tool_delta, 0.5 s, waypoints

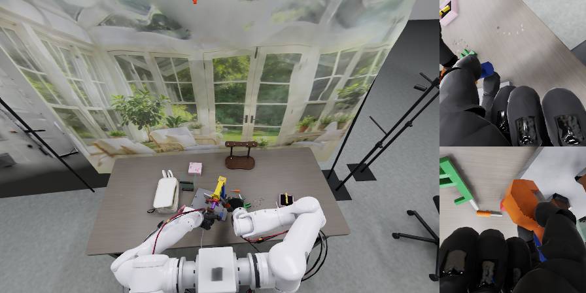R 46 1156 502, -51 85 15, -30 -1 -95, 15, tips -12 -137 204, -3 -153 194, -10 -118 108, 4 -116 106, 15 -113 97. L -10 1134 421, 97 13 21, -15 98 11, 12, tips -8 146 195, 0 151 178, -8 128 111, 4 125 96, 20 119 86. Camera 1268, -1 76 65, 100 1 0

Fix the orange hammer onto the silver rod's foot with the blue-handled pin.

R500500500500500500485t500499500i500499500m500500500r500500500l500500500 L489507511500500500488t500500500i500500500m500500500
